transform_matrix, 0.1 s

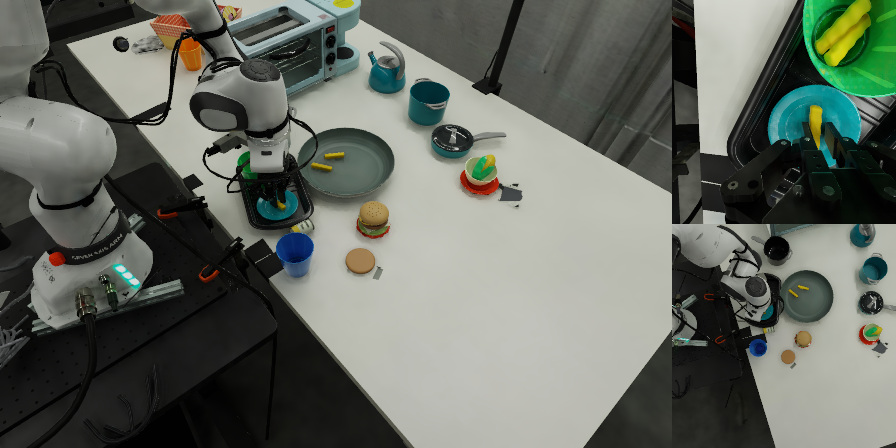R 366 -23 26, -1 0 -100, 99 15 -1, 19. Camera 44 -638 791, 39 48 -78, 78 -63 0
matrix: -0.149 0.989 -0.012 0.366 0.989 0.150 0.003 -0.023 0.005 -0.012 -1.000 0.026; gripper: 0.019

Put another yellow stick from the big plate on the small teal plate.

matrix: -0.154 0.988 -0.013 0.365 0.988 0.155 0.005 -0.022 0.007 -0.012 -1.000 0.034; gripper: 0.034
